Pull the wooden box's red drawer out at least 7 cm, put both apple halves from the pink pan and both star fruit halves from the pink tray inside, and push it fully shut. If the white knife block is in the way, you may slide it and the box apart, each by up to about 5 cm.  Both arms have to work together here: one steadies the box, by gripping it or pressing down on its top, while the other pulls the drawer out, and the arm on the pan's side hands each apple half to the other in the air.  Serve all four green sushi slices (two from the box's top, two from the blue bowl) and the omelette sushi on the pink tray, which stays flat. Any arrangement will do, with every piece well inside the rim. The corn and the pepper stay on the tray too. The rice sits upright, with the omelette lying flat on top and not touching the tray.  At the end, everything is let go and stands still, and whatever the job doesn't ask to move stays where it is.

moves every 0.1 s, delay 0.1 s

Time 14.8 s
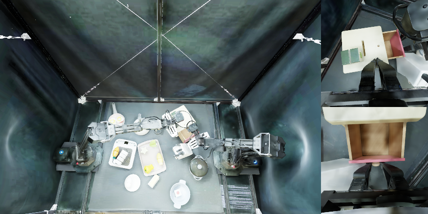C564 R559797333481593532586501550025 L533780353557578525540500408000

R502499490 L496517499499500504500
R501500491 L497516499499500504500
R500500493 L497517499499500504500
R498499495 L496517500499500504500
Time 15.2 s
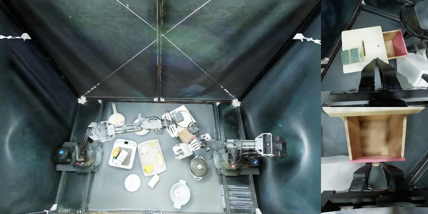C564 R560797331481593532586501550025 L533780353557578525540500408000

R498499496 L497516499499500504500
R498499497 L497516499499500504500
R498500497 L497516499499500504500
R497499497 L496516500499500504500
R497499497 L496517500499500504500
R498499497 L497516499499500504500
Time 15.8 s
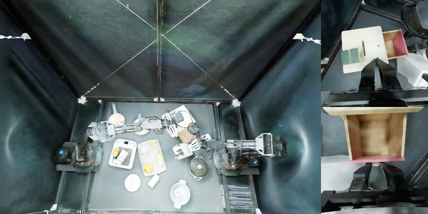C564 R560797330481593532586501550025 L533780353557578525540500408000

R497499498 L497516499499500504500
R497499498 L497516499499500504500
R498500498 L497516499499500504500
R497499499500500501514 L497517499499500504500
R498500499500499500511 L497517500499500504500
R499500500500499500509 L497518499499500504500
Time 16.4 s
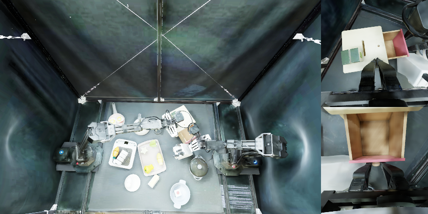C564 R560797329480593532586502550030 L533780353557578525540500408000

R501500503 L497517499499500504500
R501500503 L497516500499500504500
R501500503 L497517500499500504500
R502496501 L495511500499500504500
R503491499 L494506500499500503500
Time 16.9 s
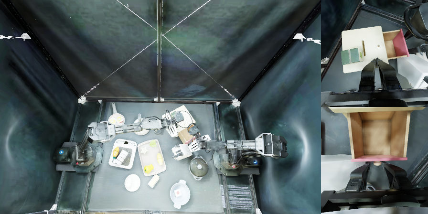C564 R559797329479593531586502551034 L533780353557578525540500408000

R504479495500500500500 L488494499499499504500
R505470492500498500500 L483482500498499505500
R499463492500494499500 L473471500498498505500
R493462494499491499500 L466462500498497503500
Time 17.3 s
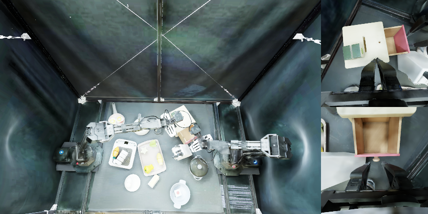C564 R561790327480593531585501553034 L529778352552582524540501409000

R484469501499490498500 L460467500498496502500
R477477508498490499500 L459478498498496503500
R475483512498491499500 L461485498498497503500
R471488517499491499526 L460490497497497503540
